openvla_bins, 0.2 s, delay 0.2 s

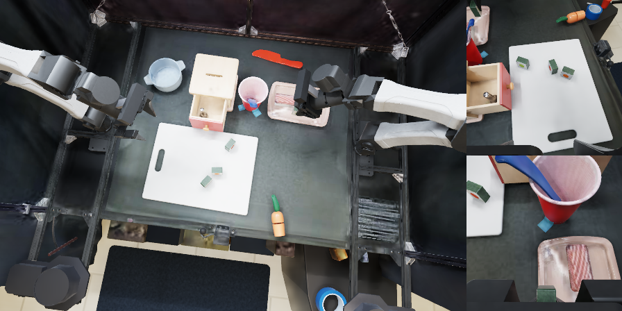R 224 -147 928, -61 5 79, 22 -95 23, 18. L -244 -82 782, 66 37 65, -30 93 -22, 74. Camera 954, 1 -23 -97

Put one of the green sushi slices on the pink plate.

134 125 139 128 128 128 0 128 128 128 128 128 128 255
